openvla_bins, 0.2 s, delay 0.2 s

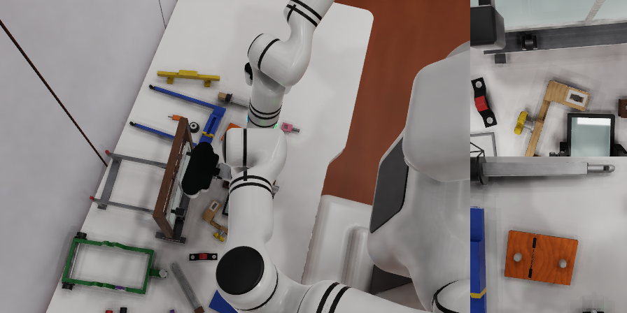R 41 22 993, -6 55 83, 96 27 -11, 6. L 21 107 964, 0 37 93, 29 -89 35, 53. Camera 949, 0 -37 -93

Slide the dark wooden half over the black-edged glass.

128 128 128 128 128 128 0 128 127 128 128 128 128 51
